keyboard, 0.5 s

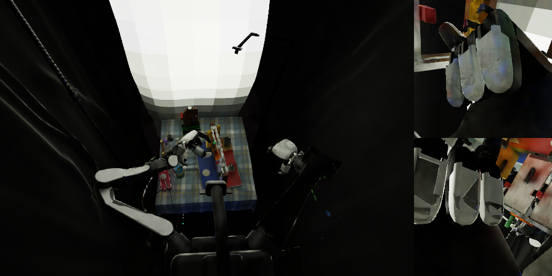R 350 1039 502, -46 89 -8, 37 11 -92, 85, tips 37 131 72, 41 20 87, 26 79 3, 39 82 -12, 57 74 -22. L 19 1020 564, 97 22 -8, 5 14 99, 60, tips 20 -115 83, 22 -34 89, 19 -76 14, 35 -76 4, 52 -75 -7. Camera 1162, 1 85 52, 100 -1 0

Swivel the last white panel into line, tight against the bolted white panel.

R> z4 L> d14 f2 s2 z6
